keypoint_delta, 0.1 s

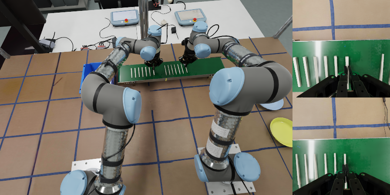R 271 847 705, 0 100 1, 100 0 9, 4. L 35 848 682, 0 100 0, 100 0 10, 6. Camera 946, -2 89 46, 100 2 0

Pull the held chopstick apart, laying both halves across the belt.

R500506499504500500495500499 L500505500494500499506500501
